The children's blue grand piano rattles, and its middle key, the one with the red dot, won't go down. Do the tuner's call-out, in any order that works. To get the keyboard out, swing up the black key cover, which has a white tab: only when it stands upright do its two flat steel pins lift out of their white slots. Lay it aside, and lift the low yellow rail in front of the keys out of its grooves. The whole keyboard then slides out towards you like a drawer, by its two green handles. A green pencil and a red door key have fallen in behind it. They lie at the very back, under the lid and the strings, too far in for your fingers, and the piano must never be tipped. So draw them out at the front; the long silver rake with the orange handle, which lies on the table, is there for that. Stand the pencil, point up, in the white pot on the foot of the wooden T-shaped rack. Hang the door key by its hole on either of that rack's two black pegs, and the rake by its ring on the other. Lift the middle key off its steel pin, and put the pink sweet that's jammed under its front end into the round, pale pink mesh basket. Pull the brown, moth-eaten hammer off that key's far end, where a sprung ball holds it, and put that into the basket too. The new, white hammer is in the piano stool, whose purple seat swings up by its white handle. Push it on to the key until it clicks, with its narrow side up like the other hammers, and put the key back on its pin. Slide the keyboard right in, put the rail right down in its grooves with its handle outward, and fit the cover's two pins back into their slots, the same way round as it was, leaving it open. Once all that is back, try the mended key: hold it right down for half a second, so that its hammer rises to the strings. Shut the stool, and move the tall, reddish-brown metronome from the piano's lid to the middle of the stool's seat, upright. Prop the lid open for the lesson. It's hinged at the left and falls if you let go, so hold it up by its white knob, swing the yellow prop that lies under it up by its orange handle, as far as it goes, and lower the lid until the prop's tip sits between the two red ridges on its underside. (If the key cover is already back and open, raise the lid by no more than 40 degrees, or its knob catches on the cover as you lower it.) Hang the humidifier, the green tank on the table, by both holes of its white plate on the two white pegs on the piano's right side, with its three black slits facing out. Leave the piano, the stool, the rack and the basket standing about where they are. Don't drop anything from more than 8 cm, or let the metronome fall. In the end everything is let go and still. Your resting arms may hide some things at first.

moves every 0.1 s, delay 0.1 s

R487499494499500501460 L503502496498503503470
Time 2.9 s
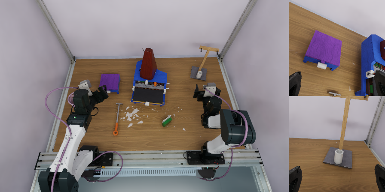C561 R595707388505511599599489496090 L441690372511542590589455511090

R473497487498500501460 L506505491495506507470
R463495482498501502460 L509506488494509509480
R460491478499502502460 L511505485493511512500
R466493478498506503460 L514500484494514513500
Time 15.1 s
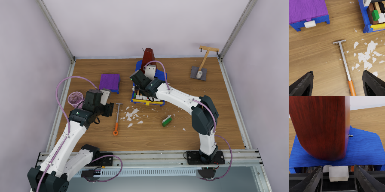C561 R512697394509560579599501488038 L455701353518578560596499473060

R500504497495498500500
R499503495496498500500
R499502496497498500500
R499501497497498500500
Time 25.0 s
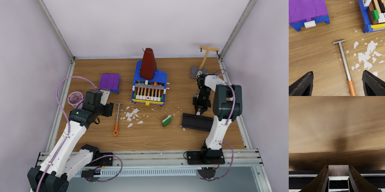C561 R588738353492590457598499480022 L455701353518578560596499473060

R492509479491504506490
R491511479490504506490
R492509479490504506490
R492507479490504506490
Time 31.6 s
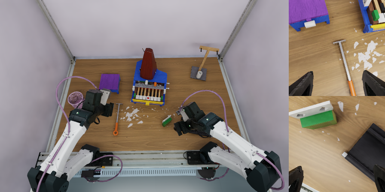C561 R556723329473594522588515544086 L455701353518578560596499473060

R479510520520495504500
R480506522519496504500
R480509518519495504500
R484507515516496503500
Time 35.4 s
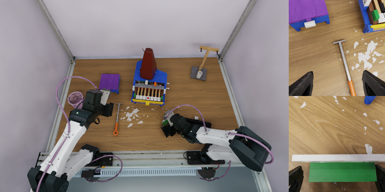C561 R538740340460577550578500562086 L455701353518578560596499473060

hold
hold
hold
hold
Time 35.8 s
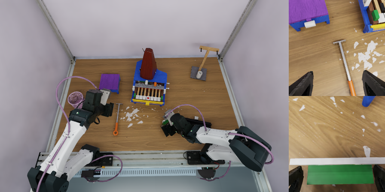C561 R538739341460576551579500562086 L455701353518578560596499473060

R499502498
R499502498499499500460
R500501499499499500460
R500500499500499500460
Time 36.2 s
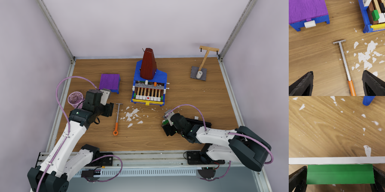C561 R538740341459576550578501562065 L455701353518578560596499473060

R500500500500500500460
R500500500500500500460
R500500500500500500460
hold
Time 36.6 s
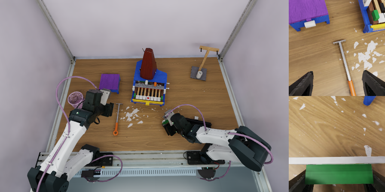C561 R538740341459576550578501562058 L455701353518578560596499473060

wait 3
R500485500 L514505502500499500494
R501471501 L528510504500498500494
R500471501 L526510504
R500465511501496501490 L526511508501494500500
R504468518500493499490 L525511510502491500500
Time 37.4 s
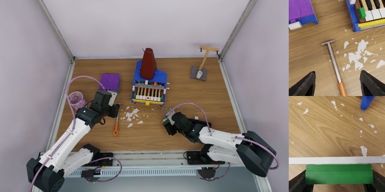C561 R538734341458576550578502563058 L464704352520579558595499469054

R507473519499491498490 L526510511503491500500
R504469521500487499490 L533512511502492499500
R501468521501483500490 L532510514504489499500
R500470521501482501490 L533508515504490499500
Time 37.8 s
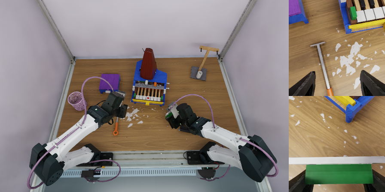C561 R542728348458577548576501565058 L473709353517580557596500472054

R502473525500481500490 L538506515505490498500
R502477525500479500490 L539500518506490497500
R501478524500478501490 L540495519508490496500
R501480526501477502490 L542496519507490496500
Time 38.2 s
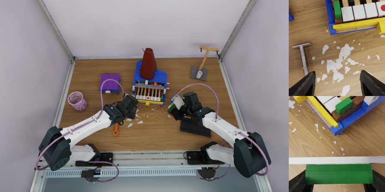C561 R545723356454577543569501572058 L483716354512582556597502475054

R502483526501476502490 L541498518507490496500
R501486526501476502490 L540499518506491496500
R502490527501476502490 L541500517506491496500
R502493527501476503490 L541501516506492497500
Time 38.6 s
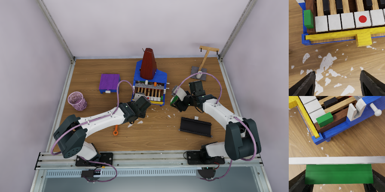C561 R549720368447578534556502583058 L497720357510581558598502480054

R502494526500477503490 L541500515506492497500
R503500526500476503490 L527497512505493498500
R504504526500477503490 L513493510505494498500
R503507523500478504490 L502489509505495498500
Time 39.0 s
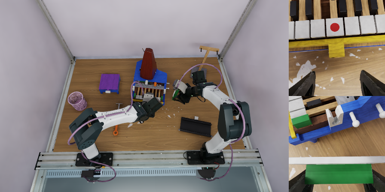C561 R552722379443579524540501592058 L508724359509580559599502483054

R500503512500483504490 L500488509505496499500
R498501507499485505490 L500488508504497499500
R497498505499487505490 L501488508504497499500
R497498509499488505490 L501490507504497499500
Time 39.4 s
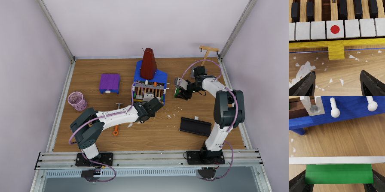C561 R555727386441579516527501596058 L509723360508579560599501485054

R497500508499490505490 L499493505503498500500
R498499504498491505490 L498498502
R497496503498493505490
R496495503498493505490
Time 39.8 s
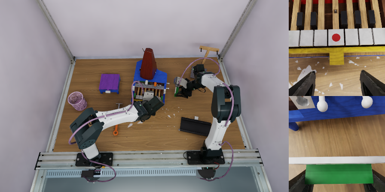C561 R556730390439579511518501598058 L509721362507577563599501487054

R496495502498494505490
R496495502498494505490
R496495501497495505490
R495493499497496505490
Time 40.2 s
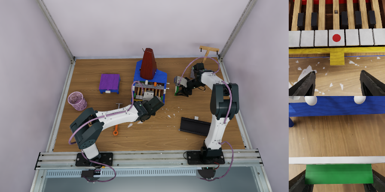C561 R556731393439579509514499599058 L509721362507577563599501487054

R495491497497498505490
R494490495497498505490
R494490496497499506490
R494490496497499506490
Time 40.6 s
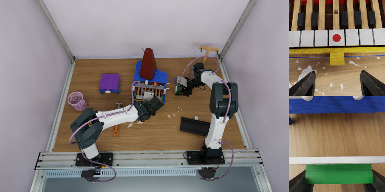C561 R556732393439579508512500599058 L509721362507577563599501487054

R494490496497499505490
R495491497498499505490
R496494498498499503490
R497497498
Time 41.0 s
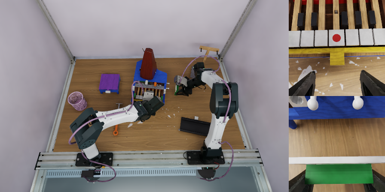C561 R555730392436577506511502599058 L509721362507577563599501487054

hold
hold
hold
hold
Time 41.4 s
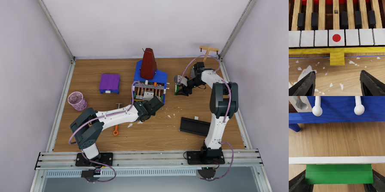C561 R555729392435576505511503599058 L509721362507577563599501487054

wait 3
R494500502
R488500503501500500490
R485500504
R486500503
R485500503
R487500503501501499490
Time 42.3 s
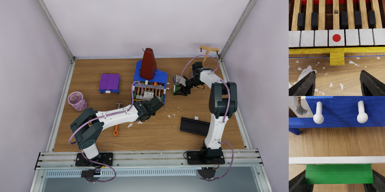C561 R552729392435576504510503599058 L509721362507577563599501487054

R488500504
R487500504
R487500503
R489500504
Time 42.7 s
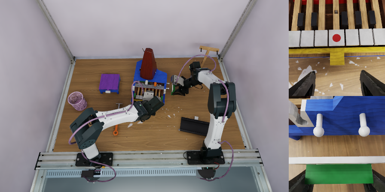C561 R549729392435575504509503600058 L509721362507577563599501487054

R492500504
R495500503
R497500503
R497500503
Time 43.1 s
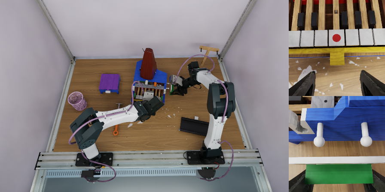C561 R547729392434575504510503599058 L509721362507577563599501487054

R497500503
R498500503
R498501503
R500501502
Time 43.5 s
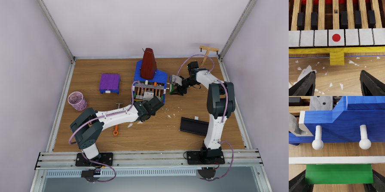C561 R547729393434575505510503599058 L509721362507577563599501487054

hold
hold
hold
hold
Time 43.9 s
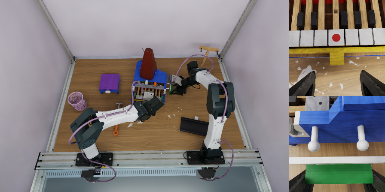C561 R547729393436576506511502599058 L509721362507577563599501487054

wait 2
R498498499
R497498499501499501490
R495497500
R494497500
R492497500
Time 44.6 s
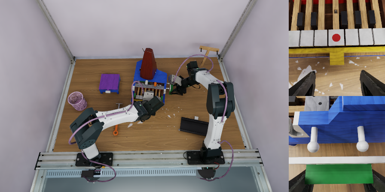C561 R546729393436576506511502599058 L509721362507577563599501487054

R490497501
R491497501
R492497501
R493498501
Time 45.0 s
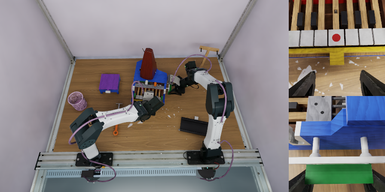C561 R544729393435576505510502599058 L509721362507577563599501487054

R493498502
R492499502
R494498502
R496499502
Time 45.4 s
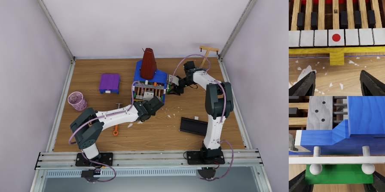C561 R542729393435576505510502599058 L509721362507577563599501487054

R499499502
R500499502
R500499502
R500499502
R500499502
R500499502
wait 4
R499501501
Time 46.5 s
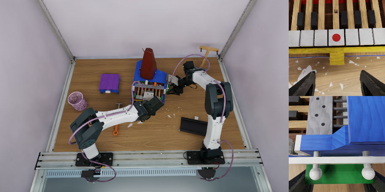C561 R542729393435576506510502599058 L509721362507577563599501487054

R499503501
R499505501
R498506500
R499507499
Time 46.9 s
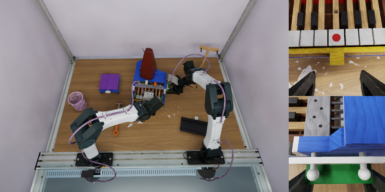C561 R541728394435576506510501599058 L509721362507577563599501487054

R499507499
R499507498498500499525
R499507498498500499525
R499506498498500499524
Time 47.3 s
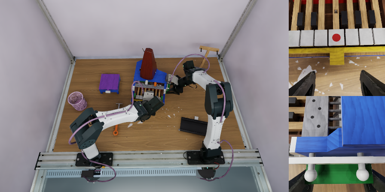C561 R541728394435576507511500599069 L509721362507577563599501487054

R499506498
R499506498
R500505498
R500503499
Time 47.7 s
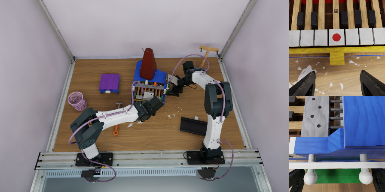C561 R541729394435576506511501599081 L509721362507577563599501487054

hold
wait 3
R508492498 L500506505500500499500
R513485497 L501511510501500498500
R518481496 L502515513501500497500
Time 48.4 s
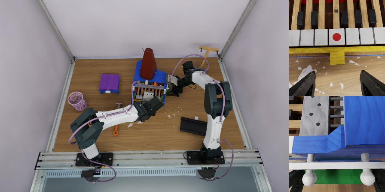C561 R541730394436576506511501599081 L508721362507578563599501487054

R515481496 L504511513502500497500
R516479496 L506510514502500497500
R514478496 L507509512
R513475496503498501500 L506509512
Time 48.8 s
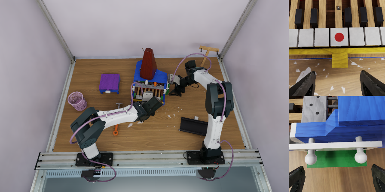C561 R545729394436577505512504599081 L508724363508577563599500488054

R511474497504498501500 L505509512
R510474496504498501500 L504509511
R510474496504499502500 L504509510
R511472497504499502500 L504509510
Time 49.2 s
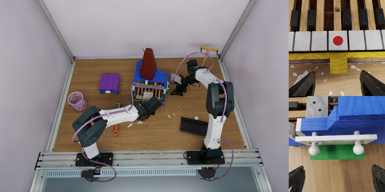C561 R547727393437577503511505599081 L509726365508577563599500487054

R510472497504499502500 L504508510
R507474498505499502500 L503507509
R505477497505498502500 L503506507
R503479497504498502500 L503505507
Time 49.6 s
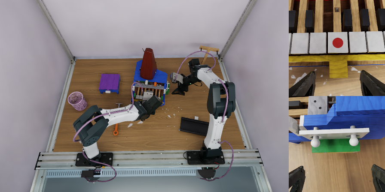C561 R549725394437578504512505599081 L509727366509577563599499487054

R503480497504498502500 L503505506
R503481497504499502500 L503505506
R503481498504499502500 L502504505
R502483498504499502500 L502502504
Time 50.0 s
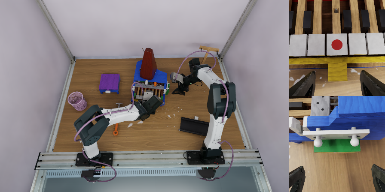C561 R549724393437578504511504599081 L509728367509577563599499487054

R501488498502499502500 L502499502
R499495498 L501499501
R498501498
R499502500
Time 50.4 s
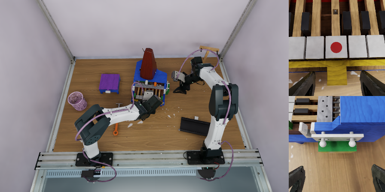C561 R550719393436577506510500599081 L509728367509576564599499487054

R499502501
R500503501
R500503501
R500503501
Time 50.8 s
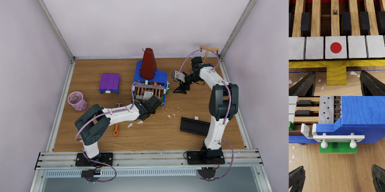C561 R550719393435576506510501600081 L510728367509576564599499487054

R500503501
R500503501
R500504501
R500504500
R500504500
R500504500 L500500500500500500460
R500504499 L500500500500500500460
R500503499 L500500500500500500460
L500500500500500500479
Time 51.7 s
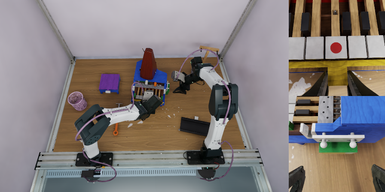C561 R550719393435576505510501600081 L509728368509576564599499487021

L500500499500500500479
L500500500500500500479
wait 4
L500495500
L500489501
L500484501
L500479502
L493467494500499500490
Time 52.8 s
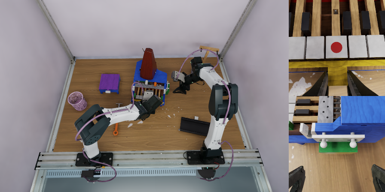C561 R550719393435576505510501600081 L509728367509577564599499487021

L485455487501497499490
L472457481501494499490
L460462478501491500490
L454475478501489500490
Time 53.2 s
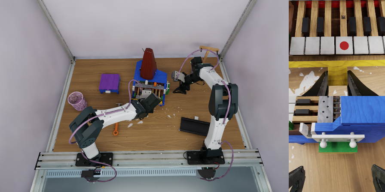C561 R550719393435576505510501600081 L506720365508577563599498489021

L457492481500490503490
L454499484500489504490
L453497488501488503490
L447495488502486502490
